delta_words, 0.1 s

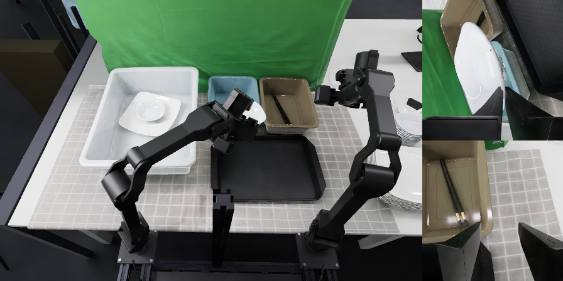R 445 631 599, 9 85 52, 99 -1 -15, 38. L 90 629 504, 38 71 60, -38 71 -60, 1. Camera 863, 0 82 57, 100 0 0

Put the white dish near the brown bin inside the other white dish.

R right 0 open 1 L left 47 up 32 away 13 tipaway 1 ccw 3 close 1
